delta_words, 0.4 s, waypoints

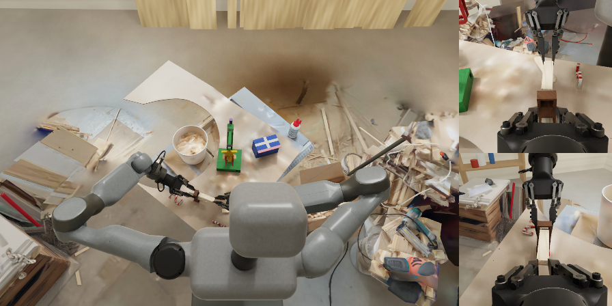R -73 1210 409, -79 56 24, 29 -1 96, 17. L -167 1229 445, 77 59 -24, -31 2 -95, 29. Camera 1295, 0 88 47, 100 1 0

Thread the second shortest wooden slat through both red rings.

R right 94 up 34 away 39 cw 1 close 17 L left 7 up 3 tipnear 1 open 13
